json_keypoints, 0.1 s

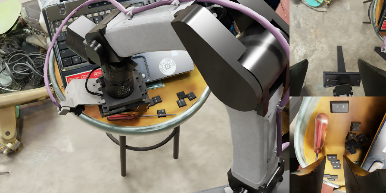R 255 -73 13, -1 -2 -100, 100 7 -1, 29. L 277 280 317, 47 2 -88, 3 -100 0, 87. Camera -120 4 713, 48 -12 -87, -23 -97 0
{"right": {"points": [256.0, -71.0, 132.8, 230.1, -74.7, 13.2, 279.4, -71.2, 12.6]}, "left": {"points": [219.8, 278.0, 422.8, 278.4, 226.5, 317.1, 275.1, 333.5, 317.3]}}

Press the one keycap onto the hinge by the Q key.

{"right": {"points": [255.1, -71.4, 127.8, 232.4, -75.8, 8.4, 271.0, -73.1, 7.3]}, "left": {"points": [219.7, 277.9, 423.0, 278.4, 226.4, 317.3, 275.1, 333.3, 317.5]}}
